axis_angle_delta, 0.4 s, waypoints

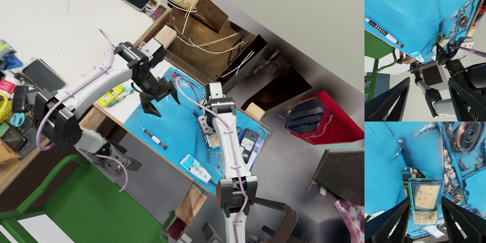R 346 50 41, -1 -1 -100, 87 -49 0, 55. L 265 194 193, -2 -66 -75, 91 -31 26, 71. Camera 112 7 963, 19 15 -97, 64 -77 0

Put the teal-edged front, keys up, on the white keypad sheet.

right position: -1.0 1.2 0.5; rotation: 0.37 -0.76 -0.54 2.7; gripper: 5.2
left rotation: -0.15 -0.98 -0.16 0.2; gripper: 7.3
